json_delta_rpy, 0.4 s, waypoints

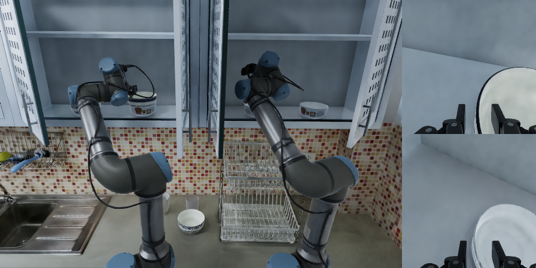R 558 -238 712, 70 10 -70, 36 -90 23, 31. L 618 377 710, 80 -2 -60, 10 -98 17, 32. Camera -774 10 1057, 93 -1 -37, -1 -100 0

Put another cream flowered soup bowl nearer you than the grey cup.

{"right": {"position": {"x": -0.2, "y": -0.1, "z": 0.2}, "rotation": {"roll": 0.0, "pitch": 0.0, "yaw": 0.1}}, "left": {"position": {"x": 0.5, "y": 0.2, "z": -0.4}, "rotation": {"roll": -0.1, "pitch": 0.1, "yaw": 0.1}, "grip": 0.00}}
